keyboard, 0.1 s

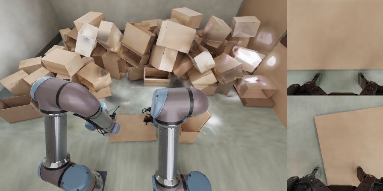R 71 1067 591, -10 99 0, -98 -10 17, 88. L -296 1071 567, 0 100 -1, 3 -1 -100, 88. Camera 1074, 0 75 66, 100 0 0

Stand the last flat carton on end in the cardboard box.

R> a1 L> d1
